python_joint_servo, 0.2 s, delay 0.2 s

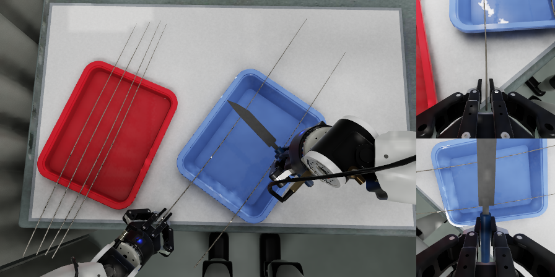R joints -74 -19 86 -104 9 37 75, 353 -23 222, 7 14 -99, 71 -70 -5, 16. L joints -21 61 -85 -114 -41 25 -18, 226 221 38, 43 -34 -84, -63 -78 0, 14. Camera 290 113 837, 15 1 -99, 2 -100 -1
right.servo_j([-1.295, -0.334, 1.501, -1.812, 0.153, 0.654, 1.304])
right.gripper.move(0.016)
left.servo_j([-0.371, 1.063, -1.491, -1.991, -0.722, 0.438, -0.310])
left.gripper.move(0.014)

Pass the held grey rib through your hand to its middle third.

right.gripper.move(0.000)
left.servo_j([-0.459, 1.050, -1.464, -2.084, -0.696, 0.478, -0.505])
left.gripper.move(0.023)
